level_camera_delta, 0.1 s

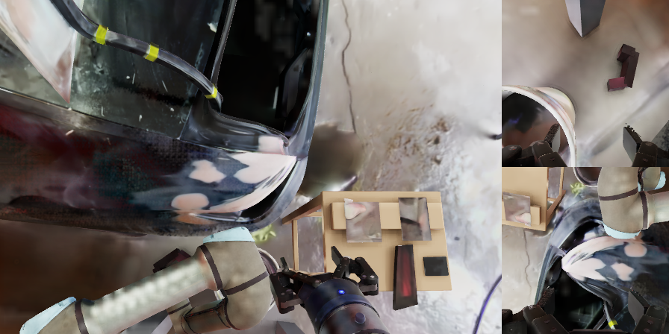R 130 605 -7, -9 88 47, -98 0 -18, 80. L -100 1546 -69, -4 100 -4, -73 0 69, 71. Camera 2003, 6 97 23, 100 -6 0

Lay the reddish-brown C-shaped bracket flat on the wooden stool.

R500500500500500500499 L470576487497507501501
